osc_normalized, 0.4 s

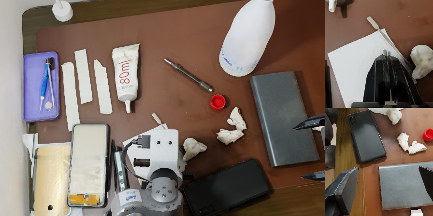R 170 -240 113, 12 69 -71, 99 -14 3, 79. L 244 -7 25, 68 -17 -72, -23 -97 1, 3. Camera 105 29 712, 31 -7 -95, -21 -98 0

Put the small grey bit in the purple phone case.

[0.000, 0.000, 0.000, 0.000, 0.000, 0.000, -1.00, 0.003, 0.000, 0.084, 0.002, -0.001, 0.001, 1.00]
